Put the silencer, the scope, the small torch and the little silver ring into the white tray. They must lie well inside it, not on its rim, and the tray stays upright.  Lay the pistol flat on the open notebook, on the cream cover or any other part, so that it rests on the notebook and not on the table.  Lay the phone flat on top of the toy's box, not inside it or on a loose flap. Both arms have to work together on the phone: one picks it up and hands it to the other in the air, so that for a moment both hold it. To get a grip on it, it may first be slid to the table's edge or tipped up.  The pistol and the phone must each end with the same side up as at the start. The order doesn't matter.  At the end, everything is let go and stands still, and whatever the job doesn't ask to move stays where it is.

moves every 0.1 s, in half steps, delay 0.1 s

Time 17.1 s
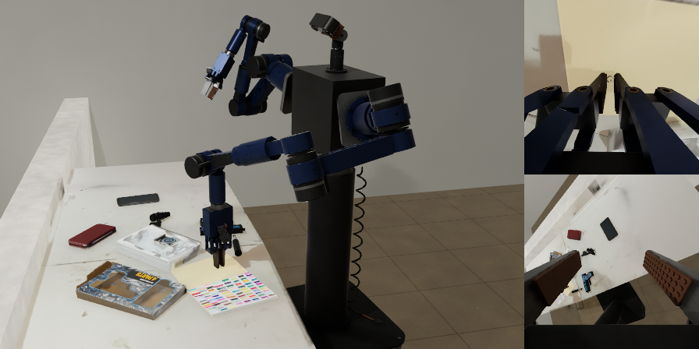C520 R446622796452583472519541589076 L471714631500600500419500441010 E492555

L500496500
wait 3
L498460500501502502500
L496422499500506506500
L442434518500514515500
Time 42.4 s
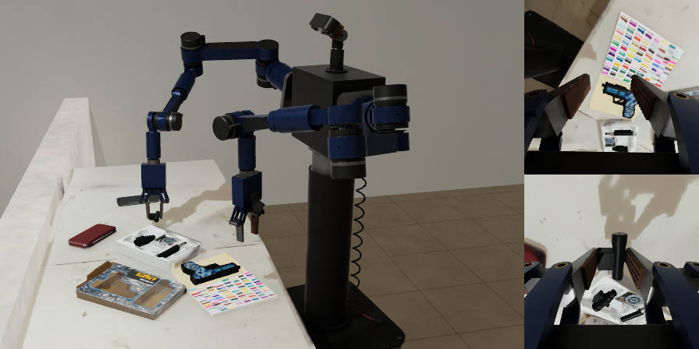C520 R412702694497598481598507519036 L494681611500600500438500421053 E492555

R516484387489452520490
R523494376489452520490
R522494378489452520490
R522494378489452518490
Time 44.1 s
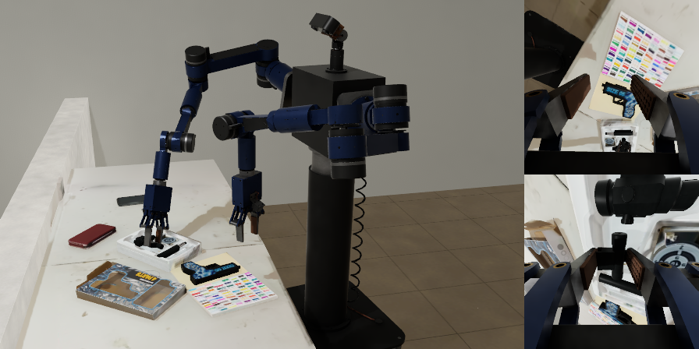C520 R418708649490590458554540574045 L494681611500600500438500421053 E492555

hold
hold
hold
R500468500500504498500
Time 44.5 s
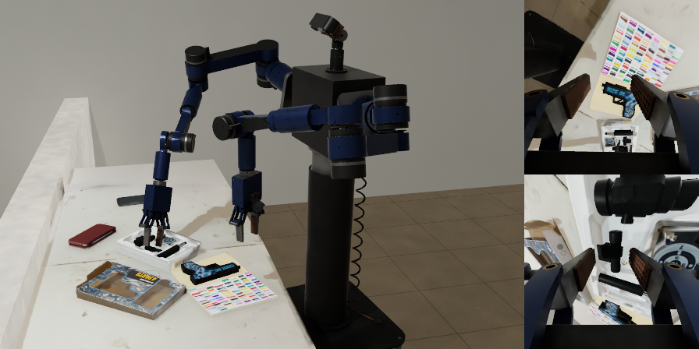C520 R418708649490590458554540574045 L494681611500600500438500421053 E492555

R500438500500510498500
R482426520500534494500
R470432544499554487500
R449462578499558487500
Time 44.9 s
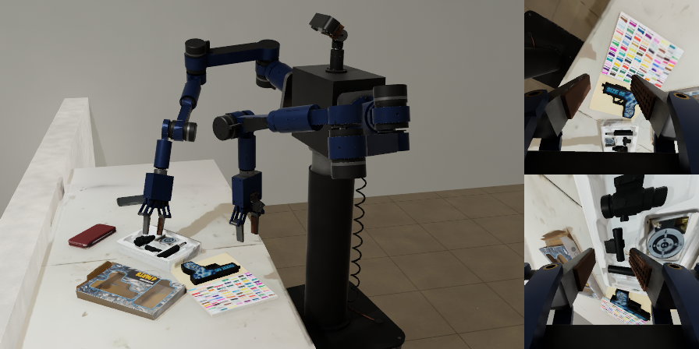C520 R416695653487591461573536558045 L494681611500600500438500421053 E492555

R435494603499558487500
R430508614499560487500
R430508614499560487500
R430508614499560487489
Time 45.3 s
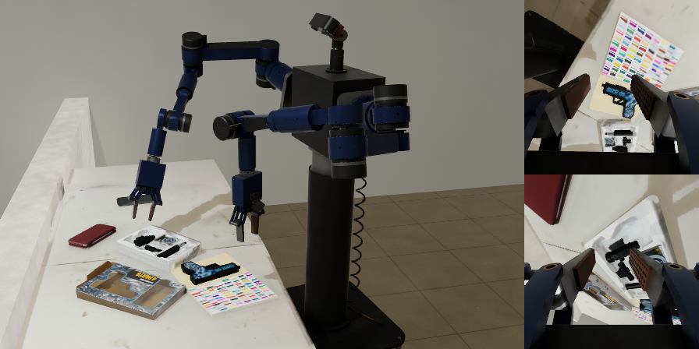C520 R402695675479592468594528519045 L494681611500600500438500421053 E492555

R432508615499560487489
R432508615500560485493
R432506615500560485500
R432506613500560485500
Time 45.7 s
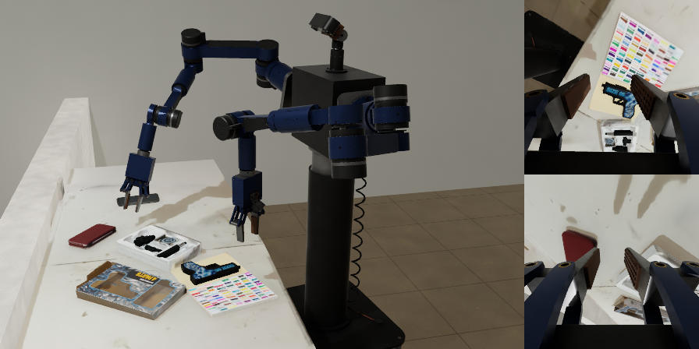C520 R388696699477595477595517475033 L494681611500600500438500421053 E492555

R432508613500560485500
R432508613499562487500
R432506613499562487500
R434506613500560485500
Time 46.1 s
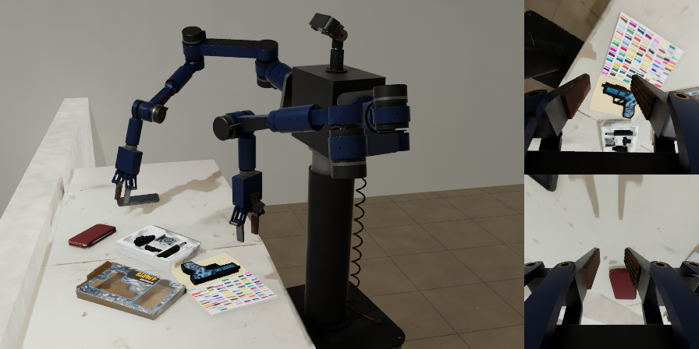C520 R374698723479597487575508435033 L494681611500600500438500421053 E492555

R434508613500560485500
R437512608497560487500
R441516603497560487500
R457534572501540490500
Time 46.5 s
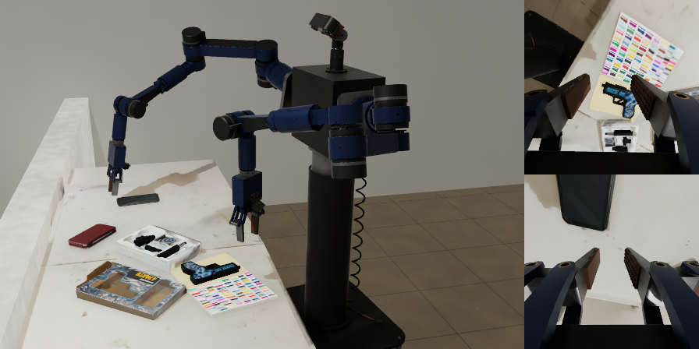C520 R360700747485599494539500408033 L494681611500600500438500421053 E492555

R478550538501518496500
R494550515500506498500
R499540506
R500522500
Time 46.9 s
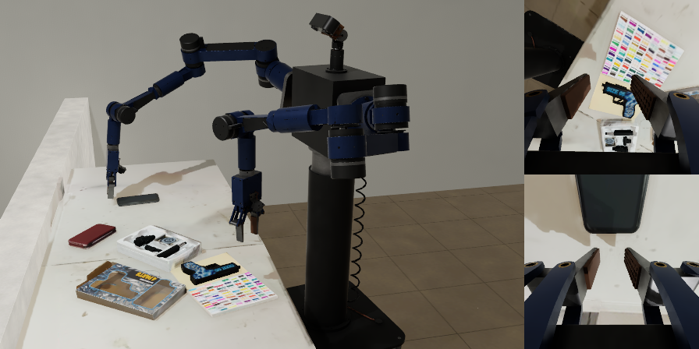C520 R357709752487599496531500405033 L494681611500600500438500421053 E492555

R502506500
hold
hold
hold
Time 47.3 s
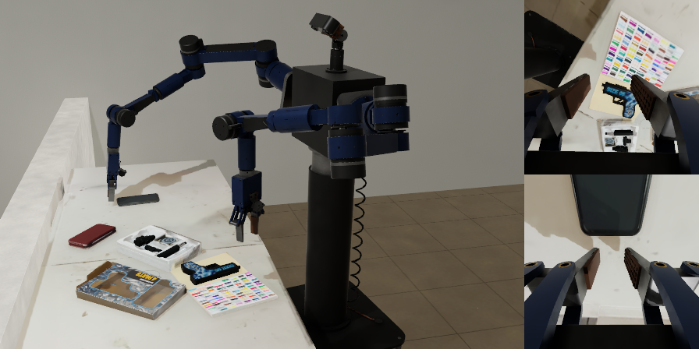C520 R357710752487599496531500405033 L494681611500600500438500421053 E492555

hold
R500514500
R500528502
R513522505
R523512508
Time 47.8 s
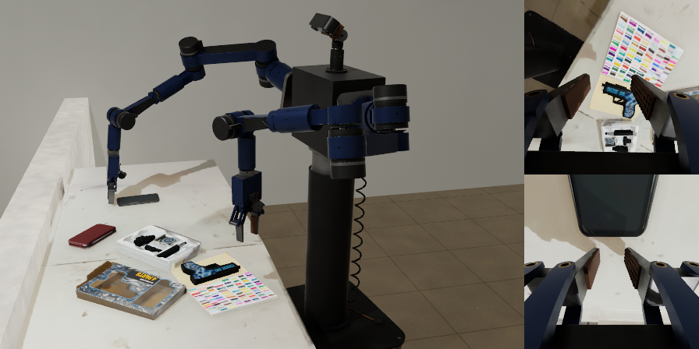C520 R359714752487599496531500405033 L494681611500600500438500421053 E492555

R537504516
R553502520
R569500528500502498500
R580498533
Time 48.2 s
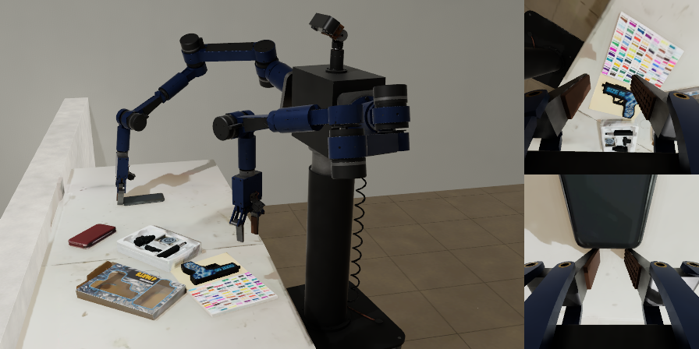C520 R370715755488599496531500405033 L494681611500600500438500421053 E492555

R584498534501500496500
R584500534
R583500531
R585500532503500497500
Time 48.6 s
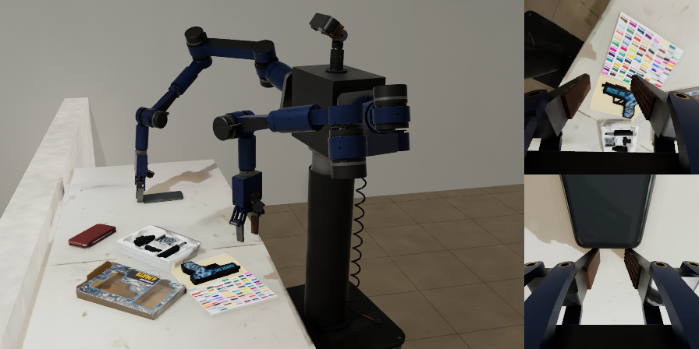C520 R388715761489599496531499405033 L494681611500600500438500421053 E492555

R587500532
R585500532
R584500534500500498500
R587500532501500496500
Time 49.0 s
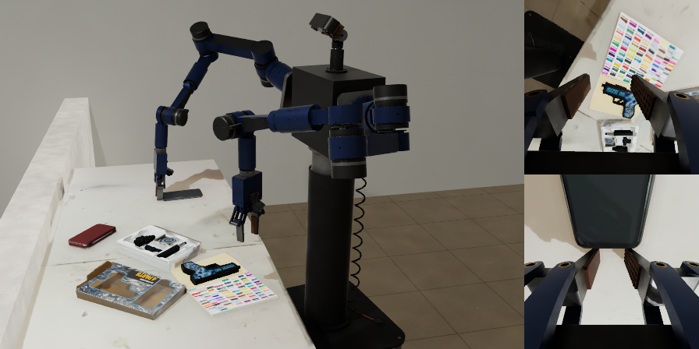C520 R406715767491600497531500405033 L494681611500600500438500421053 E492555

R587500532
R585500532500500498500
R585500532501500496500
R583500531
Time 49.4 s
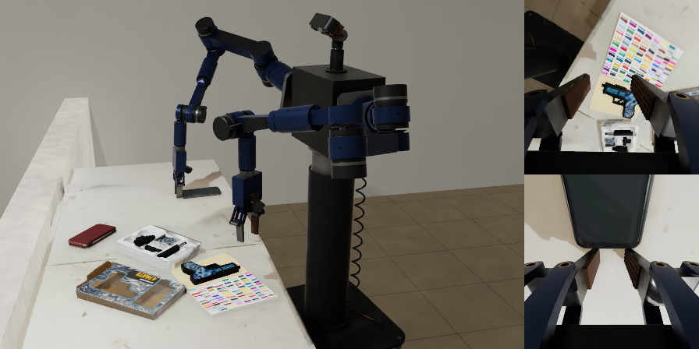C520 R424715774494600498531500405033 L494681611500600500438500421053 E492555

R566500525
R551502519502500499500
R542502515
R538500514
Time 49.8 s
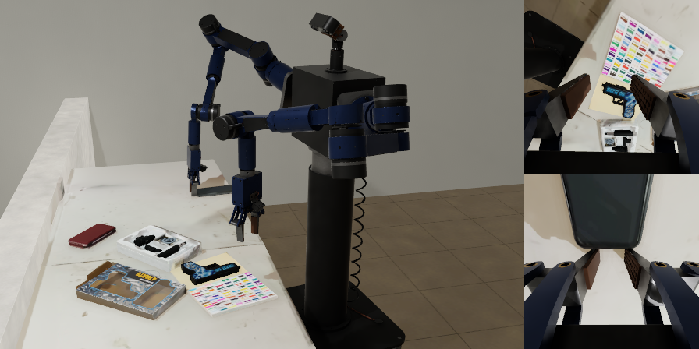C520 R436715778494600498531500405033 L494681611500600500438500421053 E492555

R532500512
R528500511500500498500
R517500506
R505500503
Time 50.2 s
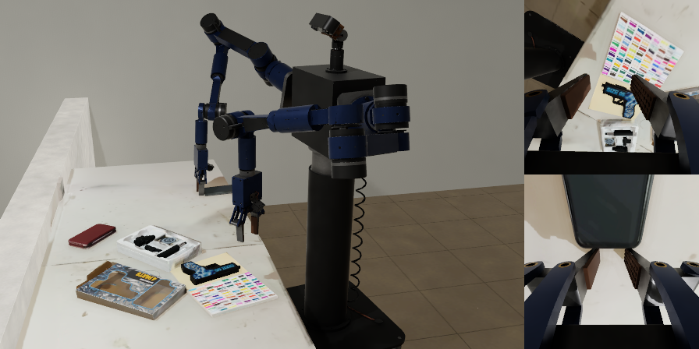C520 R441715780495600499531500405033 L494681611500600500438500421053 E492555

hold
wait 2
R498488500500500502500 L495500513511494507500
R498476500497500503500 L489500526522490512500
R498470500490504506500 L488500530528486513500
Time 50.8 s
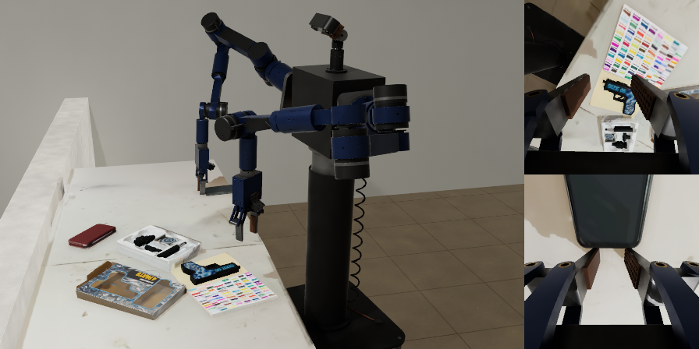C520 R441713780494600498530500405033 L493681614495600507441503419053 E492555

R500468500482510506500 L487502534531482516500
R508462508478514505500 L483502541533478515500
R515456514478516505500 L481502549536478513500
R526464519479520503500 L479502557538476514500
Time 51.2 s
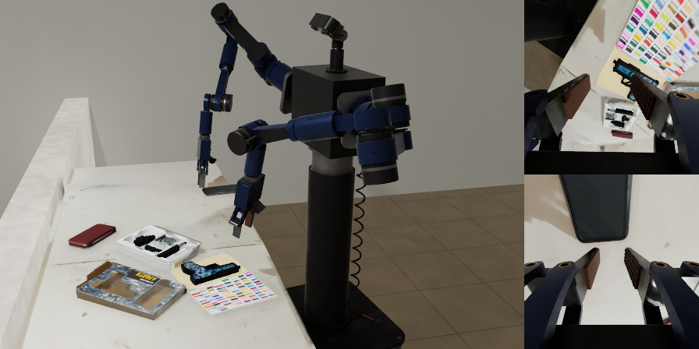C520 R443704779489598482523485404033 L488681624481593531452518414053 E492555

R537472524479522501500 L478504561538474512500
R552484530480522497500 L477504564541474510500
R561494536481522493500 L476506568543472509500
R567500538482524491500 L476506568544470507492
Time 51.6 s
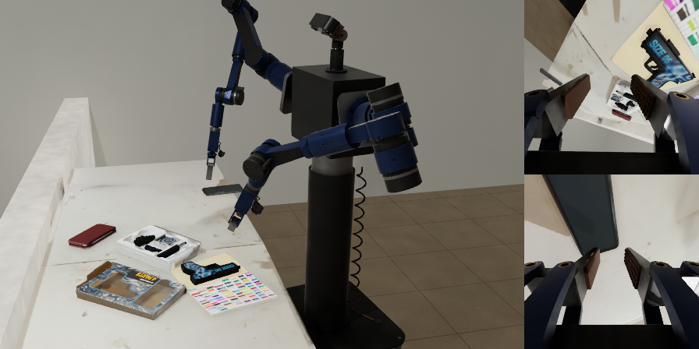C520 R453700782487594467508468406033 L482681638464577552467541415053 E492555

R569500538482524489500 L478506569544468505492
R571500537483526487516 L478508569545468501494
R573502537483526487516 L478508571546468499500
R570502534478532488511 L478508571546464499500
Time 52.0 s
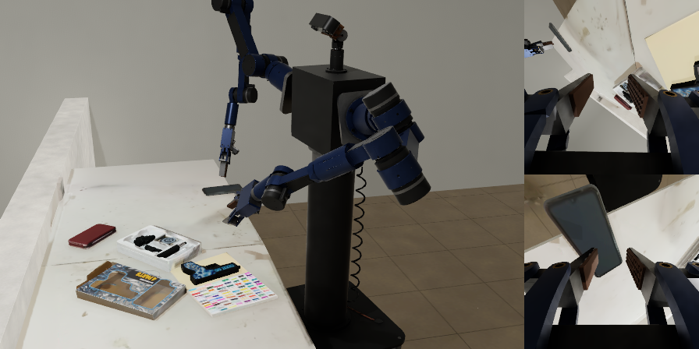C520 R466699788486588455487453412047 L475681653447556564484567428045 E492555

R572502535476536488500 L479506573546464499500
R572508533472542487500 L481506574544464497500
R571512530468548490500 L480506571545462495500
R562524524462558496500 L481506567543462494500
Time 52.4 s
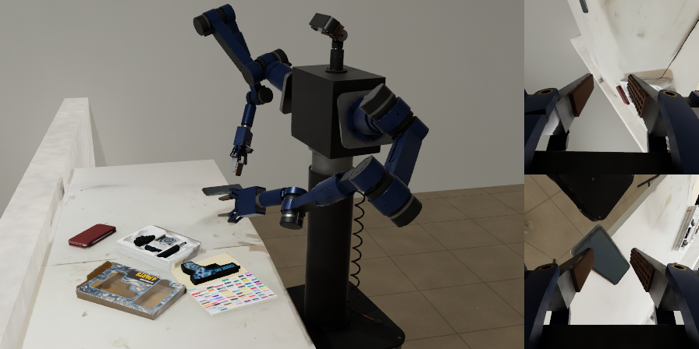C520 R478699793475578442460437433048 L469681667428535560503588453045 E492555

R553536520456564503500 L483506566538462495500
R541540510457562516500 L487504557534462494500
R532540504461560525500 L489504551533464494500
R519540499466552535500 L491502541528466495500
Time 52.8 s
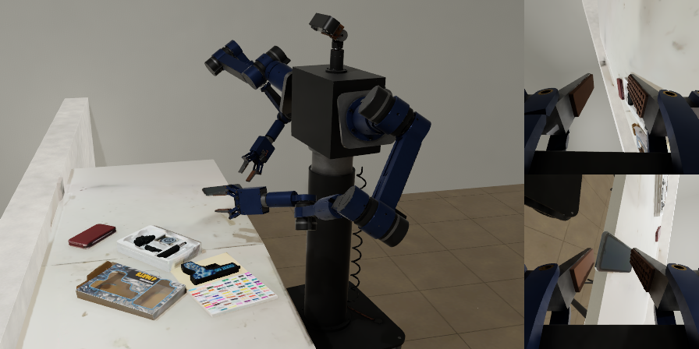C520 R485706797440553441449417477048 L465681677414523545515597480045 E492555

R508540494473542543500 L493500533524468496500
R504532491480530546500 L495502526517470496500
R503524488486524548500 L497500522513474497500
R503518488494514548500 L500500516509486498500
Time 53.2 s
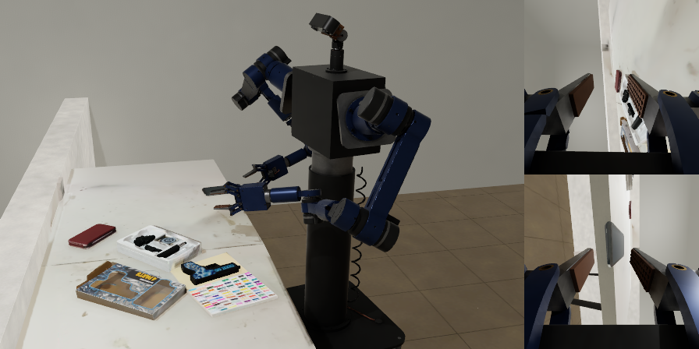C520 R486712799413519454479402500048 L463681682406520527520598497045 E492555

R503514488500506548500 L502500509
R502508492501502527500
R502504492500500506500
hold
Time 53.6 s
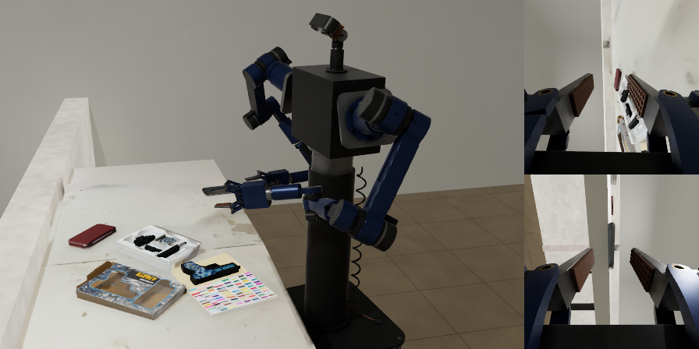C520 R486714797410500456499400501048 L463681684406520526520598499045 E492555

hold
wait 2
R482500489500500500488
R464500481500500500488
R458498479500500500484
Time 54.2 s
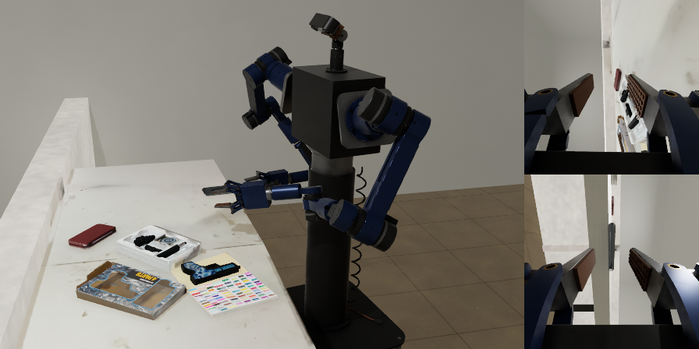C520 R483714795410500456499400500036 L463681684406520526520598499045 E492555

R459498482500500500493
R467498485
R472498487
R485500494500500502472
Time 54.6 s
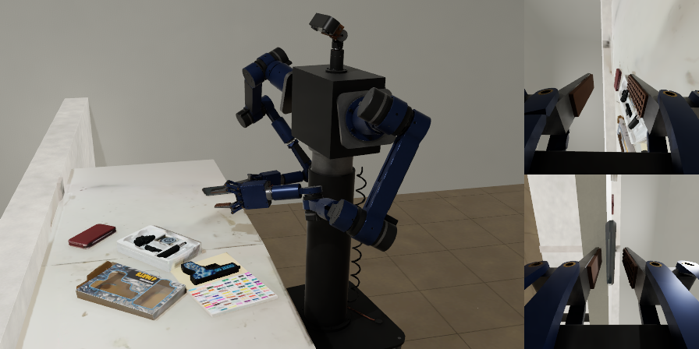C520 R476714792410501456499400500029 L463681684406520526520598499045 E492555

R494500499500500502472
R500500500500500500483
R500500500500500500491
R500500500500500500491
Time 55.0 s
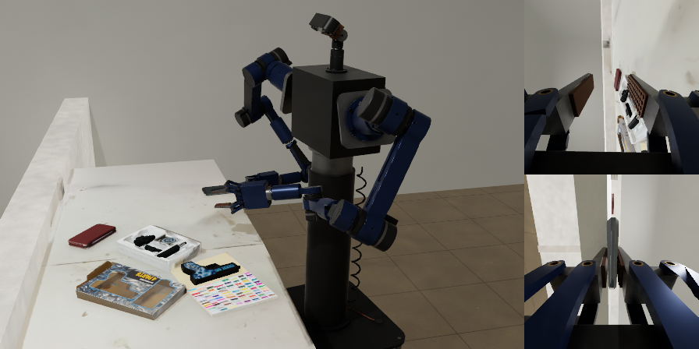C520 R475714792410500456500400500010 L463681684406520526520598499045 E492555

R500500500500500500491
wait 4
R498470500500496498491
R497440497499494498491
R483410487497476497491
R472390472495458495491
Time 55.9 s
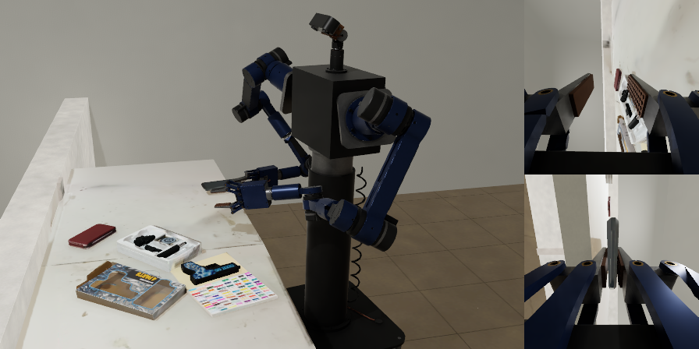C520 R474703789414501448498400502010 L463681684406520526520598499045 E492555

R461422435497452495491
R456462396497452495491
R454476377495454495491
R455484373495456495491
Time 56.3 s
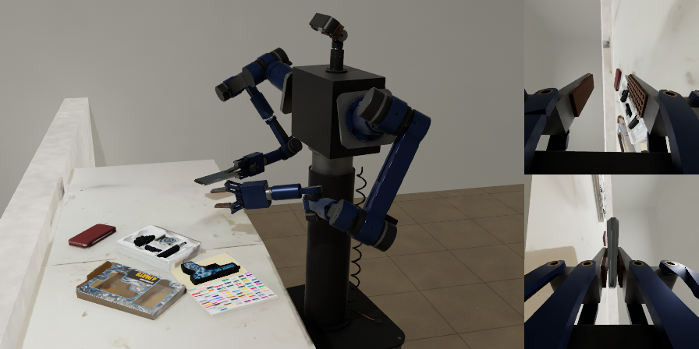C520 R466692770438503422491400503010 L463681684406520526521598499045 E492555

R453484373495456497491
R453482373495456497491
R456482371495458497491
R456482371492458498491
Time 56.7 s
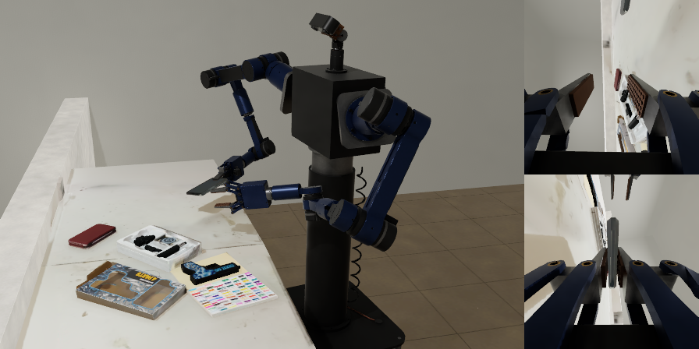C520 R457690742466503406484401503010 L463681684406520526521598499045 E492555

R456482371492456498491
R454484369495456497491
R460484381494460499491
R465484392494464499491
